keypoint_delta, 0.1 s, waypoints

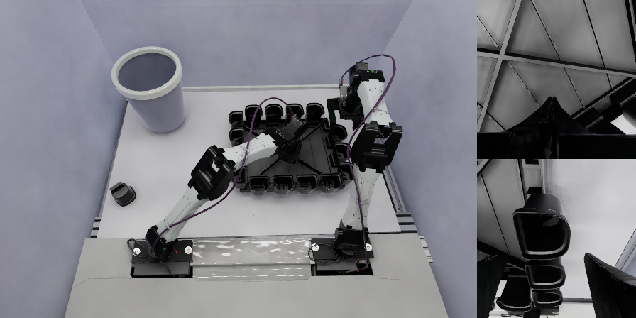R 405 838 618, -1 99 13, 100 0 4, 86. L 217 907 507, 46 83 32, 86 -32 -39, 0. Camera 960, 0 87 49, 100 1 0

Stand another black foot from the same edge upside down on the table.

R500520500496500500504500500 L499516499502498502502498502
